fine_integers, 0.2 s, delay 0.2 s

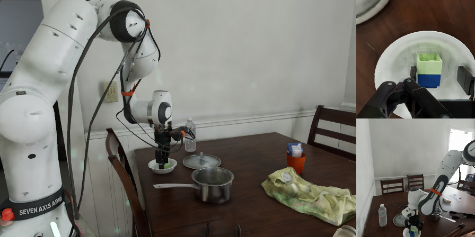R 532 146 32, -2 1 -100, -87 -49 1, 56. Camera -115 -615 476, 69 69 -22, 70 -71 -4
53224,14611,3204,-27099,15874,315,5648

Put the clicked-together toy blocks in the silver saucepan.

54040,15037,2191,-27115,15896,120,5655
